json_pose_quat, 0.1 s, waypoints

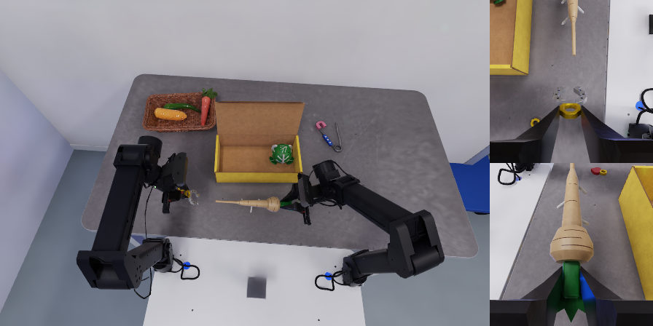R 200 -76 82, -8 77 -63, 100 10 0, 19. L 176 236 177, 6 -45 -89, -100 -8 -3, 24. Camera -160 45 957, 50 2 -86, 7 -100 2
{"right": {"position": [0.200, -0.076, 0.082], "rotation": [0.319, -0.607, -0.669, -0.287], "gripper": 0.019}, "left": {"position": [0.176, 0.236, 0.177], "rotation": [0.146, 0.713, -0.662, 0.180], "gripper": 0.024}}

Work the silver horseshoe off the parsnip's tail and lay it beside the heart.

{"right": {"position": [0.202, -0.110, 0.047], "rotation": [0.288, -0.621, -0.673, -0.278], "gripper": 0.000}, "left": {"position": [0.169, 0.264, 0.146], "rotation": [0.041, 0.735, -0.674, 0.058], "gripper": 0.000}}
